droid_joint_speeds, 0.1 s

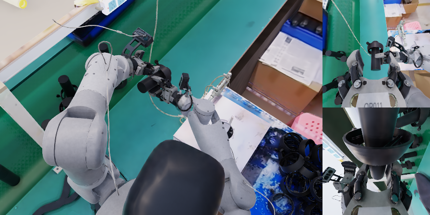R joints -22 -109 21 -41 70 16 30, 435 376 264, 2 100 -2, -32 -1 -95, 48. L joints 89 94 -55 -123 -72 -36 0, 432 378 388, 82 -4 -57, -5 -100 0, 74. Camera -63 -61 1164, 41 32 -86, 62 -79 0

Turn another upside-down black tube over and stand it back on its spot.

[-0.38, -0.15, 0.79, -0.04, 1.15, 1.06, -0.91, 0.95, 0.19, -0.14, -0.10, -0.07, 0.11, 0.17, 0.31, 0.41]
